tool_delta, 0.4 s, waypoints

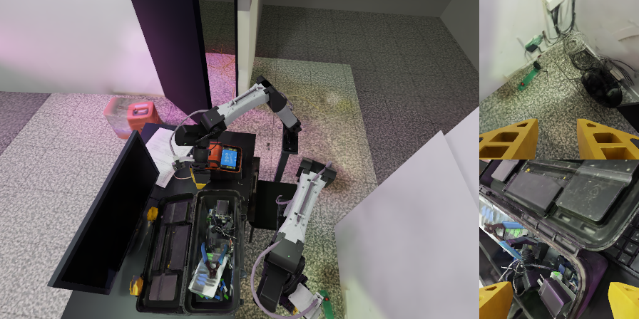R -157 800 382, -15 65 -74, -33 67 66, 67. L 171 804 -3, 44 76 -48, -72 -2 -70, 26. Camera 985, 0 86 52, 100 0 0

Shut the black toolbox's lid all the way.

R527531508509506568501 L500500500500500500499
